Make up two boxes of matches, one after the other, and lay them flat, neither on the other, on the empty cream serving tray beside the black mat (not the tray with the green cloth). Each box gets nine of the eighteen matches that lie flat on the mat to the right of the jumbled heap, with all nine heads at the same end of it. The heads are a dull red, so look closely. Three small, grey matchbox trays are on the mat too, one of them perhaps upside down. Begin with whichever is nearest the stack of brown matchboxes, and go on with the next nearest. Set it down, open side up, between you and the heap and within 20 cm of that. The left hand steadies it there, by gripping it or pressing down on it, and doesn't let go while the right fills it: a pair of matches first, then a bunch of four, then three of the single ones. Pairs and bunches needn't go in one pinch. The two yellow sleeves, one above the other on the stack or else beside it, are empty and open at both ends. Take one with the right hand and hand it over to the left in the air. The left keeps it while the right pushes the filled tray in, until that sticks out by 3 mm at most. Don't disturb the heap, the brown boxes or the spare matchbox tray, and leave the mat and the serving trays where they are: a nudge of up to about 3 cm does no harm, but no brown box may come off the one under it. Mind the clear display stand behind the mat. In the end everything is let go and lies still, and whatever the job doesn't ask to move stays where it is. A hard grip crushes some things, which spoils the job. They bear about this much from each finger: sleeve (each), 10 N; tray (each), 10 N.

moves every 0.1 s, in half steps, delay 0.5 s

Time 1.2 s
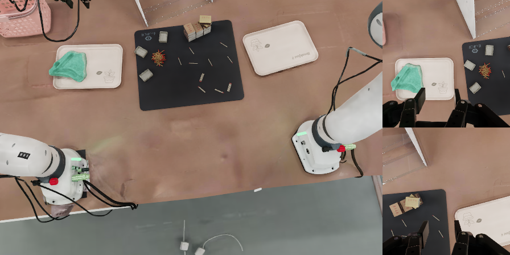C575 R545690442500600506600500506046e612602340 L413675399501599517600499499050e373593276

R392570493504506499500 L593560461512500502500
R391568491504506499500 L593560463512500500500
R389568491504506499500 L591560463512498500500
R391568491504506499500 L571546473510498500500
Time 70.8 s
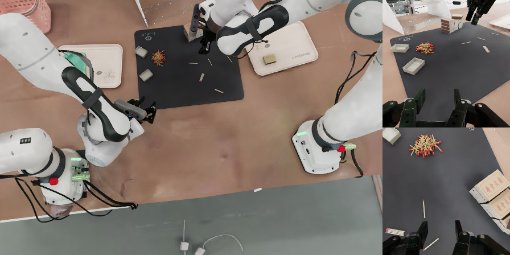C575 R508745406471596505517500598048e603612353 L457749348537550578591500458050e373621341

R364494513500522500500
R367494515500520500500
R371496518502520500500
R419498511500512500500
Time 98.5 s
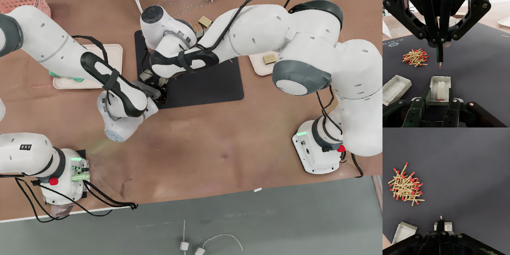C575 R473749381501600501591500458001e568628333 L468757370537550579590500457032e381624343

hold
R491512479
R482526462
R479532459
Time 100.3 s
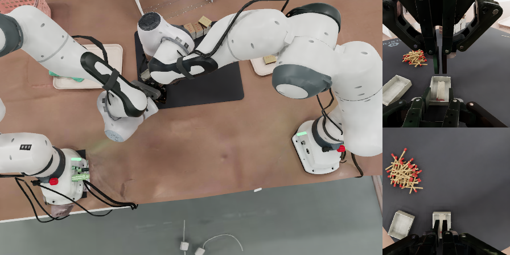C575 R474749376501600500593499463012e569626331 L468757370537550579590500457032e381624343

R635500533500450502500
R635500533500450502500
R633500534500450500500
R622504529500456500500
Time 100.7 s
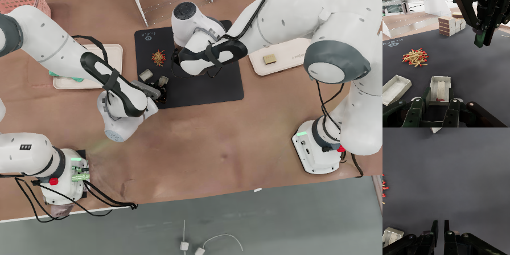C575 R501748384501600500600499497015e583613334 L468757370537550579590500457032e381624343

R612508527500460502500
R563514514500474502500
R527516506500490502500
R495510497
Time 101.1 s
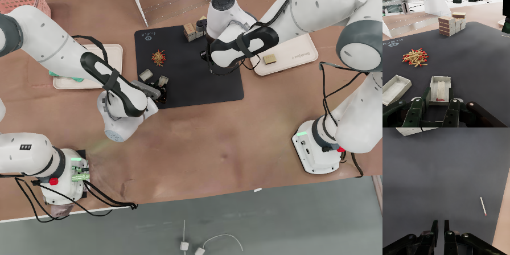C575 R529748391501600500594499533015e597605335 L468757370537550579590500457032e381624343

R498506500
hold
hold
hold
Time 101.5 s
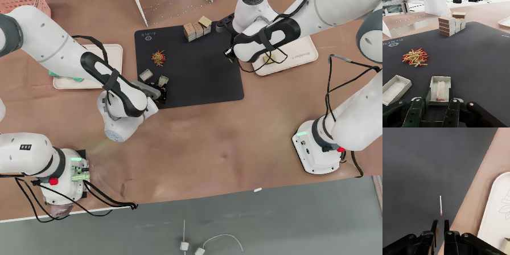C575 R549750396500600500584500554015e605602335 L468757370537550579590500457032e381624343

R488520516
R479542532
R477550534
R483538523
R493514505
R498506500
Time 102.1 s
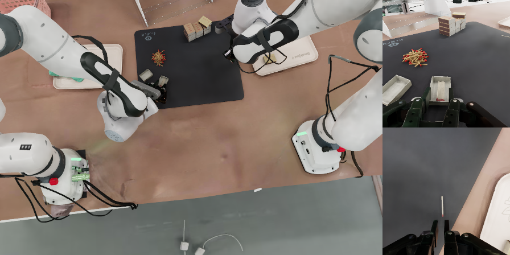C575 R548751396500600500584500555015e604602336 L468757370537550579590500457032e381624343

R500506500
R500504500
R500502500500500500485
R500502500500500500485
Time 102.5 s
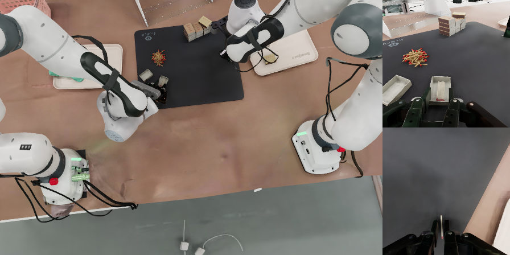C575 R545759401500600500584500555015e598608343 L468757370537550579590500457032e381624343

R500482500500500500490
R500462500
R478442491500510500500
R457436482500520498500
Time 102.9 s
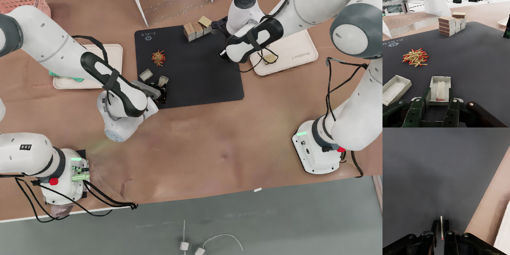C575 R545760401500600500584500555013e598608343 L468757370537550579590500457032e381624343

R412462469500536498500
R385486465500548498500
R371502464500552498500
R373502465500552498500
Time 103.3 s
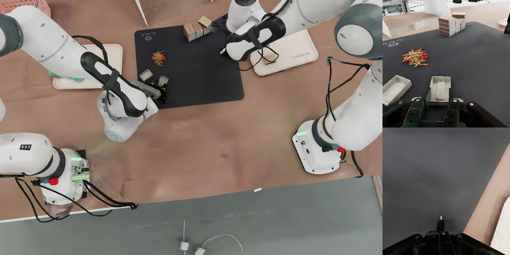C575 R544755402499600500584500554001e598607341 L468757370537550579590500457032e381624343

R377492467500552498500
R377492465500552498500
R373496465500552498500
R373496467500552498500
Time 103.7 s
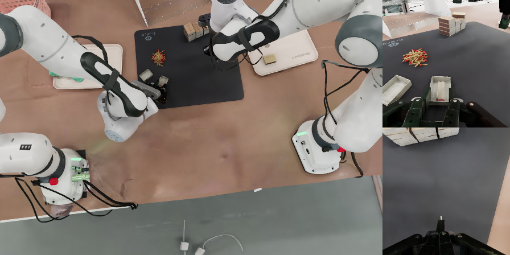C575 R524749395499600500596501527001e595607337 L468757370537550579590500457032e381624343

R384500470500546498500
R396502472500540498500
R437508484500524498500
R469510493500510498500
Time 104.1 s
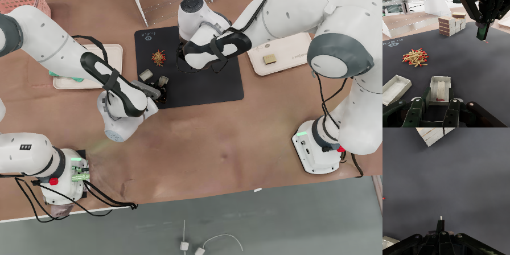C575 R501748388499600500600501493001e584613336 L468757370537550579590500457032e381624343

R496504501
hold
R499496496
R499496496
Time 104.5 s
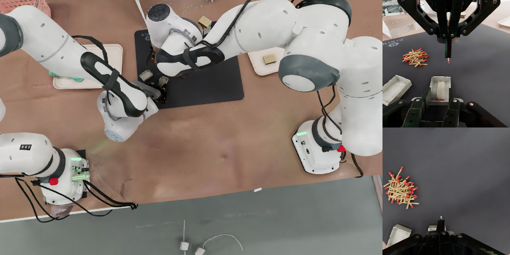C575 R475749381500600500591500458001e571625334 L468757370537550579590500457032e381624343

R500496498
hold
hold
hold
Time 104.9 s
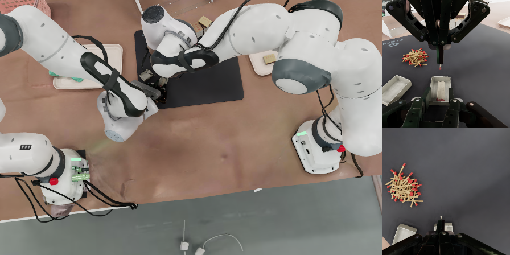C575 R473750381500600500590500456001e568628334 L468757370537550579590500457032e381624343

hold
hold
hold
R491514481
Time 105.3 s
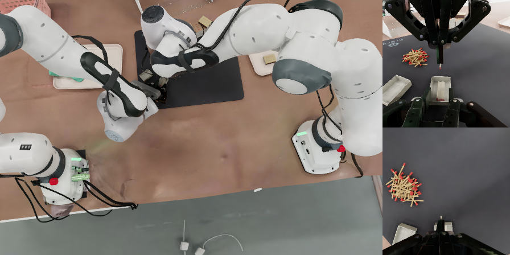C575 R473750380500600500590500456001e568628333 L468757370537550579590500457032e381624343

R482528462
R479534459
R482528473
R493512491
R493504497
R496502499500498500514
R496502501500498500506
R501488504
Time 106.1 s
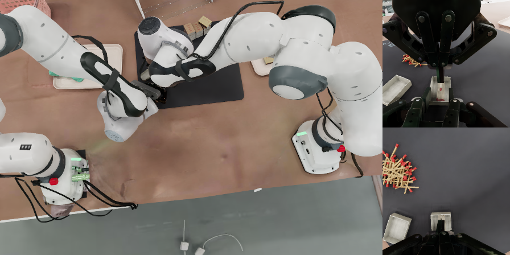C575 R470755373501600500590499456001e566630331 L468757370537550579590500457032e381624343

R504472510500500502495
R526456534504486501500
R545452556508470501500
R567468581513456504540
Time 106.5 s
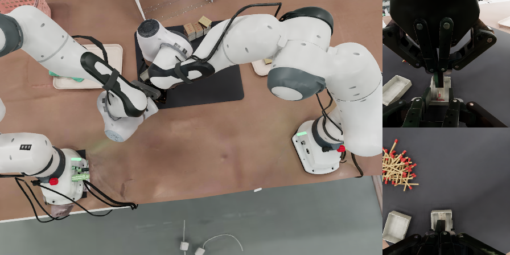C575 R469755373501600500590499456008e566631331 L468757370537550579590500457032e381624343

R573480592517444505540
R582490596517440507538
R578486595517442505529
R578482595517442505519
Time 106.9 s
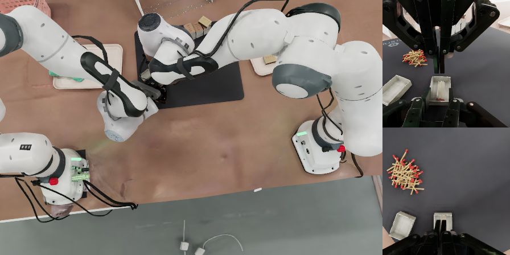C575 R472749377500600502593501463006e569627332 L468757370537550579590500457032e381624343

R577482593517440505510
R577484591517440507500
R578482595517440505500
R575484593517440505500
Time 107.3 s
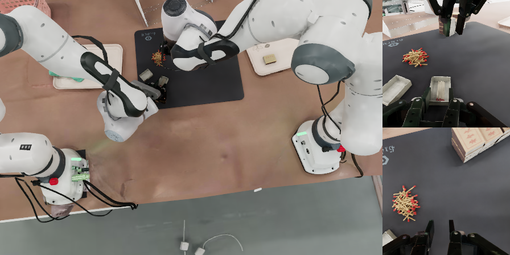C575 R486745394495599512600505498028e577619335 L468757370537550579590500457032e381624343

R573482592515442506500
R557494576511452506500
R538504561509462505500
R503514530505480503500
